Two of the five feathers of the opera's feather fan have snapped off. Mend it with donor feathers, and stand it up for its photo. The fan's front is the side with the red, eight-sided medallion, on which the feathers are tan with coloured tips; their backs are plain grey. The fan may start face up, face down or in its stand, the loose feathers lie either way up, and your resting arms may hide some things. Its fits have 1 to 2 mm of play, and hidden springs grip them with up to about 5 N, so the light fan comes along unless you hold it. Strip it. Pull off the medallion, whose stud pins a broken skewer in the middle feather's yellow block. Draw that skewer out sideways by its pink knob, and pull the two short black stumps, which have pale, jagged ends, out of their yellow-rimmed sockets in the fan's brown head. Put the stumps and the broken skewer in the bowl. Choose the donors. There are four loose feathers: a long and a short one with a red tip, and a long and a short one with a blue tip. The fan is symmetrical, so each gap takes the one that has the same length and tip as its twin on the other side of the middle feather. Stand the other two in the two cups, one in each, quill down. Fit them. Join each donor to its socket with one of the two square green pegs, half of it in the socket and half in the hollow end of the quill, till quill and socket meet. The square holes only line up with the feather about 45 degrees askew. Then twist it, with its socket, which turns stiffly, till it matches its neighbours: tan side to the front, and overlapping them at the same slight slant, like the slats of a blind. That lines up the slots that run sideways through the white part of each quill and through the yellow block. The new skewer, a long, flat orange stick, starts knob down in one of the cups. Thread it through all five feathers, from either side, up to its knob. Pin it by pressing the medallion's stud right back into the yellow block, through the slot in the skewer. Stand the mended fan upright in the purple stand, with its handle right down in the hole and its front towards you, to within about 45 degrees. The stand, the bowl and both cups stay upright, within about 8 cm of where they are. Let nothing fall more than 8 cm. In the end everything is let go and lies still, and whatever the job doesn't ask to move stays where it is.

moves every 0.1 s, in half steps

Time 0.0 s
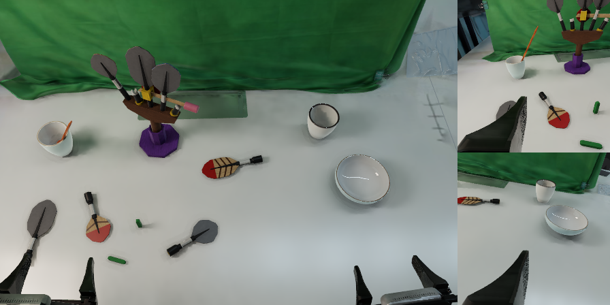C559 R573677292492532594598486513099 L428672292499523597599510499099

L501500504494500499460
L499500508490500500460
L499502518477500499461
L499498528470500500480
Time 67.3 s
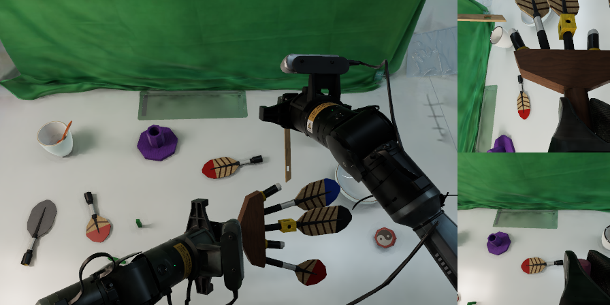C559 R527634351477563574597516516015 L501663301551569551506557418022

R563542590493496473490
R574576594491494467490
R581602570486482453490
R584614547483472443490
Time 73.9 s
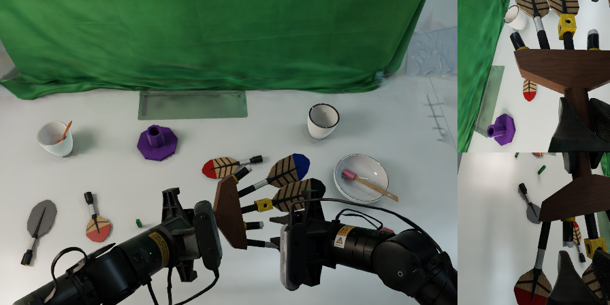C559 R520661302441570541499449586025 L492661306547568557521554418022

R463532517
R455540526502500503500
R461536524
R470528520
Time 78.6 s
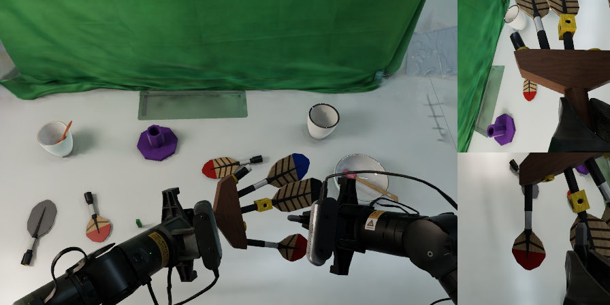C559 R537657306455579541517463591012 L492662306547568557521554418022

R644506561463578483490
R637528575468578486490
R622548592475574486490
R612558602481568484490
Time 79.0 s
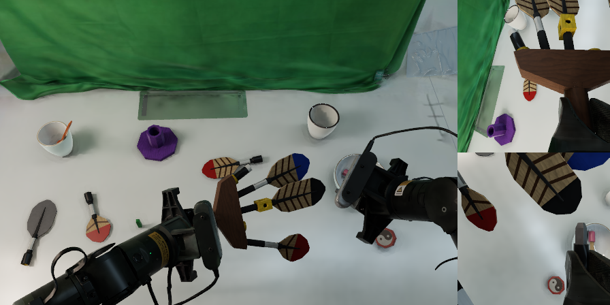C559 R559662318480590539553477582012 L492662306547568557521554418022

R593570613490560483490
R580576622496556481490
R567586625501548482490
R558592623504544482490
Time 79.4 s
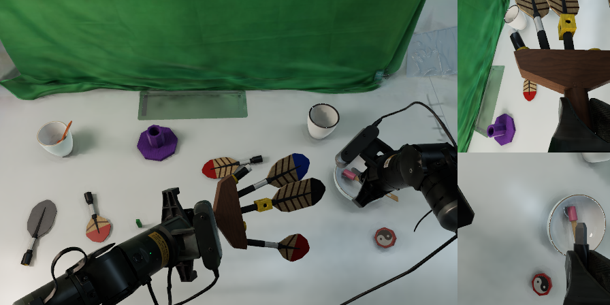C559 R571675333498593536571476566012 L492662306547568557521554418022

R544600607507534485490
R533606592509526488490
R516596563510514493490
R506584538509504496490
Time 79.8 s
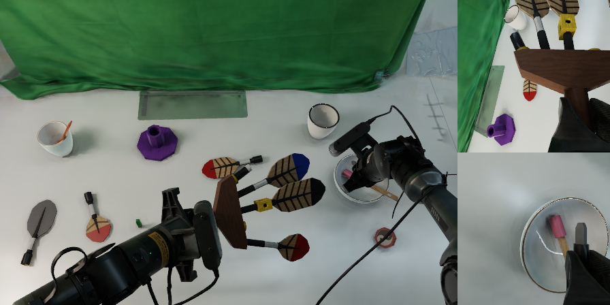C559 R578695347512593536580470552012 L492662306547568557521554418022

R499564518506500498490
R495552514
R494530512
R494516509
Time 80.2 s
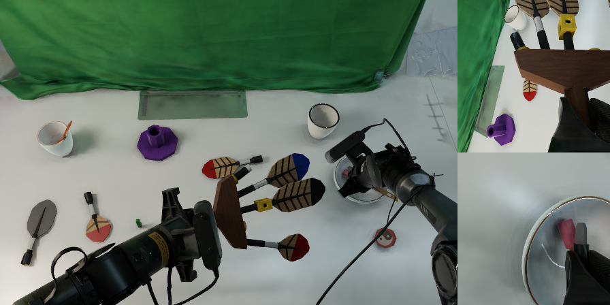C559 R578702348512592537581469550012 L492662306547568557521554418022

R494508509
R495506506
R495504506
R495504506
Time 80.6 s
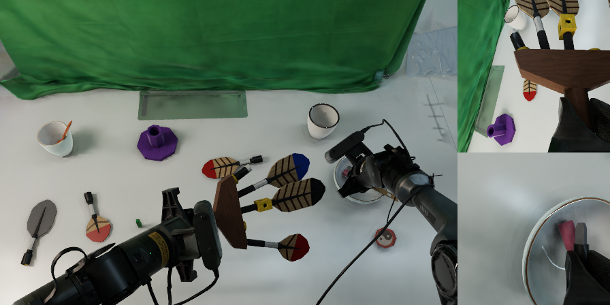C559 R578702348512592537580469551012 L492662306547568557521554418022

R495504506
R498504504
R500502503
hold
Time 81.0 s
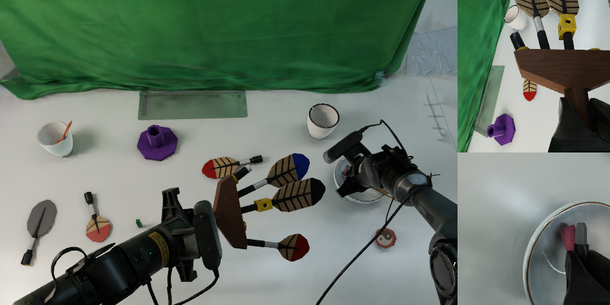C559 R577703349512592538580468551012 L492662306547568557521554418022

hold
hold
R500500500500500500516
R500500500500500500516
R500500500500500500512
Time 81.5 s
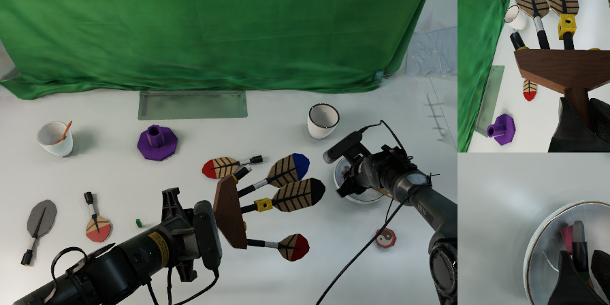C559 R577703349512592538580468551026 L492662306547568557521554418022

hold
hold
hold
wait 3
R500484500
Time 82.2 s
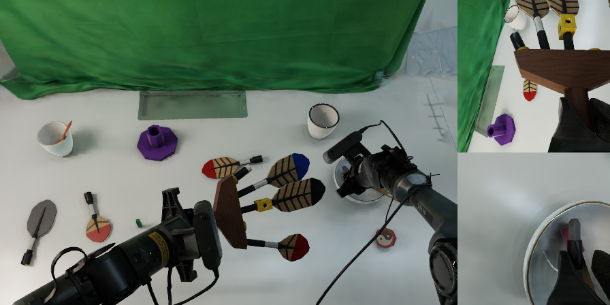C559 R577703349512592538580468551027 L492662306547568557521554418022

R500470500
R500442500
R499418498
R480394490503518510500
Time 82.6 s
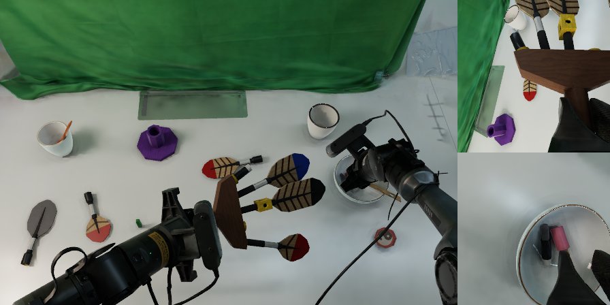C559 R577694349513591539580467551027 L492662306547568557521554418022

R461382481505534521500
R440376465507556537500
R427376454510570547500
R415382446509576553500
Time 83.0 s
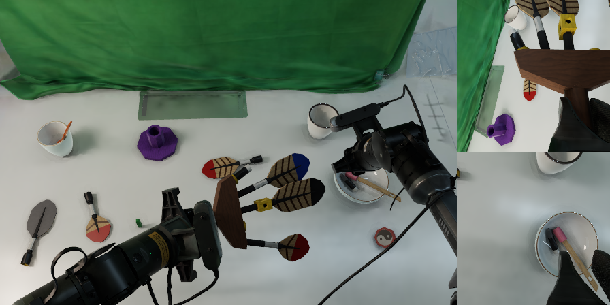C559 R568675345508591541596481523027 L492662306547568557521554418022

R409386440507576554500
R402394438506570552500
R398400436505566551500
R393408435503562552500
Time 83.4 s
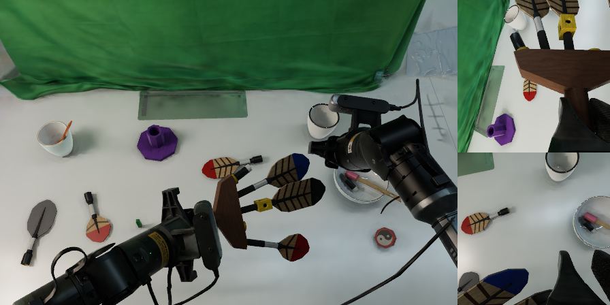C559 R551657336499590544598510483027 L492662306547568557521554418022

R391414433502560550500
R385426438501556552500
R381438439499552553500
R376450439497548554500
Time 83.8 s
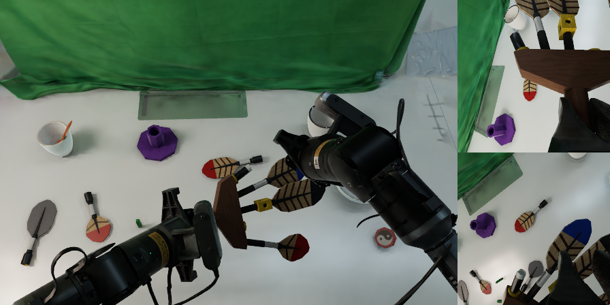C559 R530646326487587548582537456027 L492662306547568557521554418022

R377456437493546555500
R395476451492538546500
R411496466491532539500
R445518493494520522500
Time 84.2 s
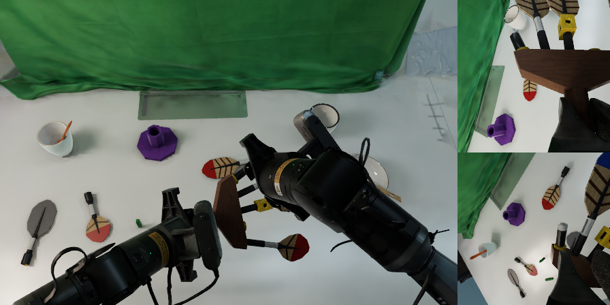C559 R512642318475584549559553439027 L492662306547568557521554418022

R471526514498510511500
R489524515
R497516510
R502508506
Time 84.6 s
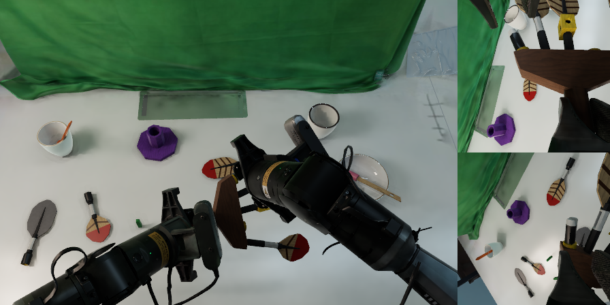C559 R509645319473583549555555438027 L492662306547568557521554418022

R504506505
R504506505
R504506505
R502504503
R501504502
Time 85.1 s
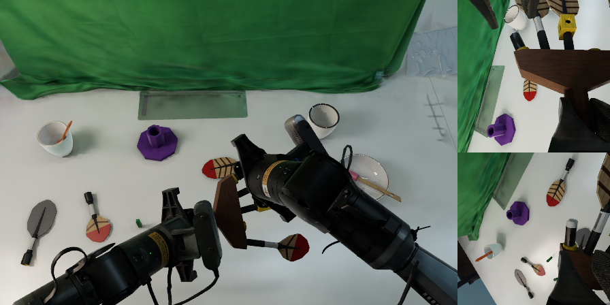C559 R509645319473583549555555437027 L492662306547568557521554418022

hold
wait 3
R504510509
R506522518500500497500
R500538530
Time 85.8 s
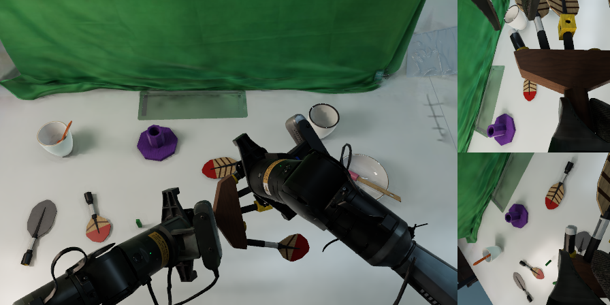C559 R510648322475583549556554437027 L492662306547568557521554418022

R494550536500498497500
R491546532
R489536523
R491518512
